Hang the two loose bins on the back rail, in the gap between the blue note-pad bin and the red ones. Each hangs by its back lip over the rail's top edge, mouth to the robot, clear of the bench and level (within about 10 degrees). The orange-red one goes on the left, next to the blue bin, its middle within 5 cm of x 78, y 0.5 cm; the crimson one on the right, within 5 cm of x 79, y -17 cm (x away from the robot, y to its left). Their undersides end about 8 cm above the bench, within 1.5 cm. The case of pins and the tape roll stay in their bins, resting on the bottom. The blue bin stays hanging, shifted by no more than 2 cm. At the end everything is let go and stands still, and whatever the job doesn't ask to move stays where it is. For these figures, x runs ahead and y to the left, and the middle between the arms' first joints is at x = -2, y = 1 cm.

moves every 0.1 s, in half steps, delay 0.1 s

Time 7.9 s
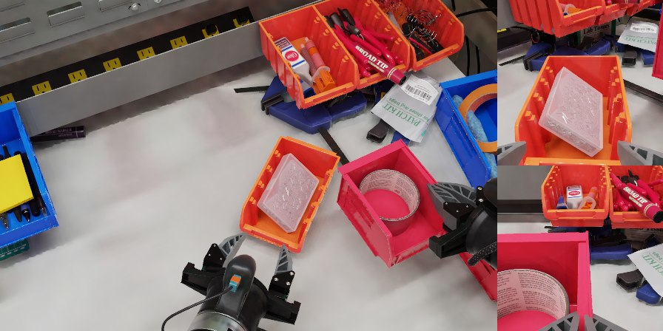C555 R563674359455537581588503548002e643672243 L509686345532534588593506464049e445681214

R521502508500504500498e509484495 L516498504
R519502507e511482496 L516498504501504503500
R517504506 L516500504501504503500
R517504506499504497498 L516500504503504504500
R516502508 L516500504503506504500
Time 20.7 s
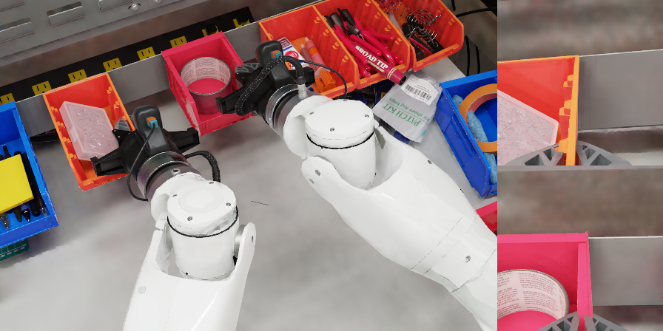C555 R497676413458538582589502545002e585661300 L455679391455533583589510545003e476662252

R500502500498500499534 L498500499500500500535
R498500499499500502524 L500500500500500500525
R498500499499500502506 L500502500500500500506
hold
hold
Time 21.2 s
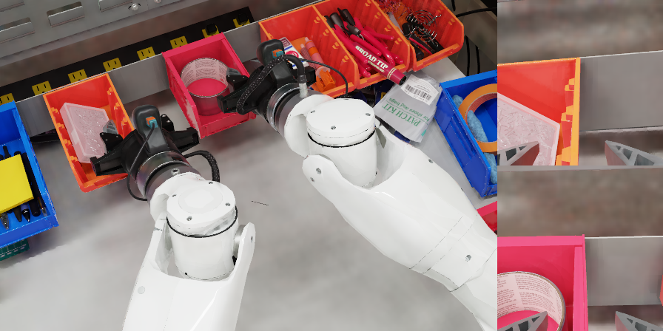C555 R498676414458538582589502545035e585661300 L455678391455533583589510545036e476663252

hold
R502494492 L504494493
R505488485 L507488486
R515476470 L515476470
R526466457 L521468457
R527462446502500501540 L528464447501500498540
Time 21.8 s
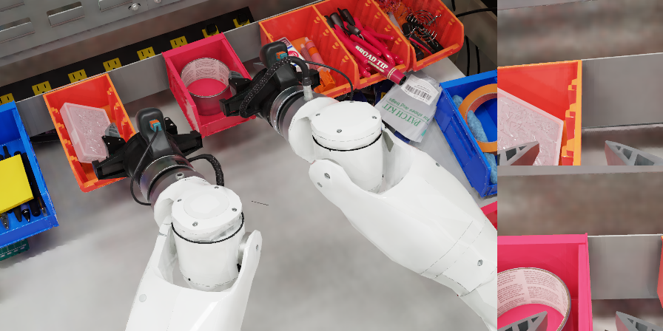C555 R500672408458539582590503544035e589662299 L458674385454533582589511545036e474666250

R528462444502498501540 L530464444501502498540
R521472453500498500529 L525472454501502498531
R521474461501500498510 L520478461501500498512
R516480463 L516482463
R516482468 L516484468
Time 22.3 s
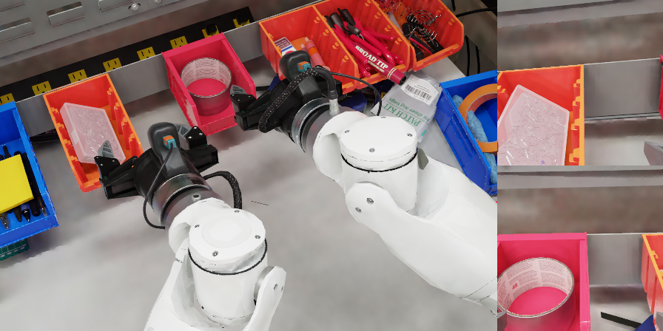C555 R506665397458539582589502545078e597664296 L464667374455533583589510544079e472673245

R515486474 L511488474
R512488479 L511490478e487502494
R509492487 L506492483e484496496
R508494488e519488498 L504488488
R510494489e522486500 L504486488
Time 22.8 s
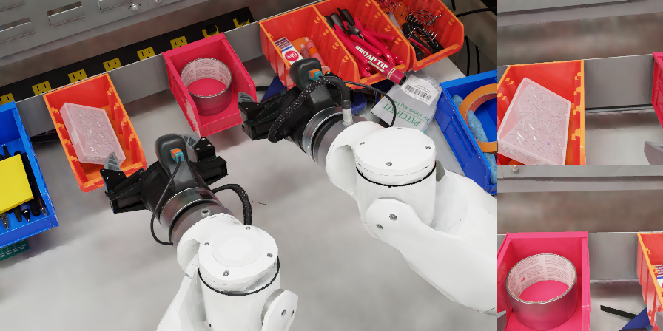C555 R508662391458539582589503545078e601664295 L466665369455534583589510545079e471675243

R510492489 L506490487
R506492487 L506494487
R507494490 L504494488e487494498
R505496494 L504496493e487492500
R503498499 L496492498
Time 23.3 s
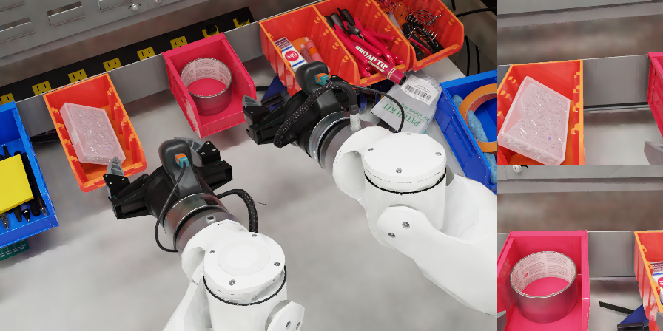C555 R509661389458539582589502545078e604663295 L468664366455534583589510544079e470675243

L498494499
L498496499
L500496500
hold
hold
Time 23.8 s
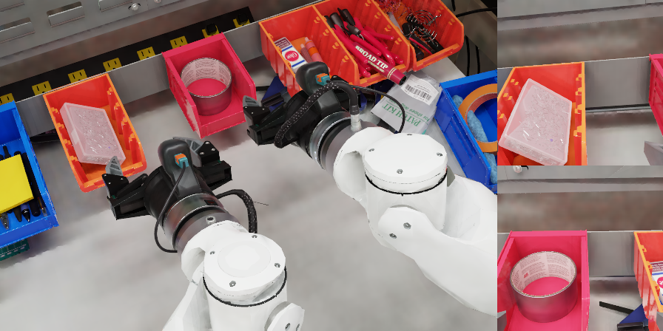C555 R509661389458539582589502545078e604663295 L468664366455534583589510544079e470675243

hold
hold
hold
hold
hold
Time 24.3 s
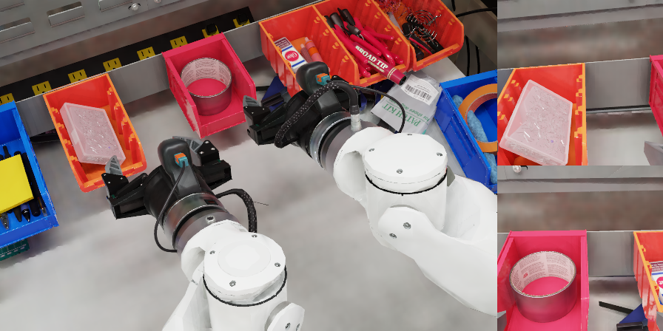C555 R509661389458539582589502545078e604663295 L468664366455534583589510545079e470675243

hold
hold
hold
hold
hold
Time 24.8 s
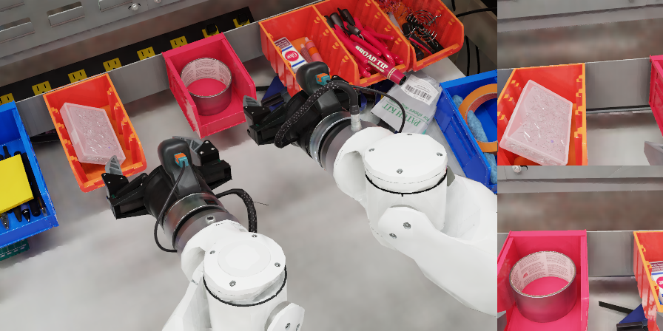C555 R509661389458539582589502545078e604663295 L468664366455534583589510545079e470675243

done
